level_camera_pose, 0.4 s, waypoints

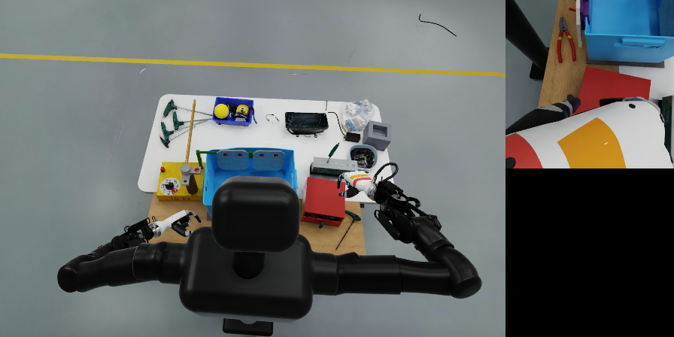R 330 1014 491, -60 80 -3, -5 0 100, 20, tips -40 129 184, -44 173 202, -47 126 145, -65 132 133, -87 137 128. L -200 1178 410, 95 26 -17, 12 20 97, 41, tips 36 100 197, 38 175 208, 41 119 149, 61 124 139, 84 127 136. Camera 1284, 1 87 50, 100 -2 0
R583753373440580497495500600020t500500500i500500500m500500500r500500500l500500500 L450794352595526483512520597041t500500500i500500500m500500500r500500500l500500500

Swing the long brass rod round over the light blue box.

R583753373440580497495500600027t500501500i500499500 L441794361586547481515513598056t500498500i500502500
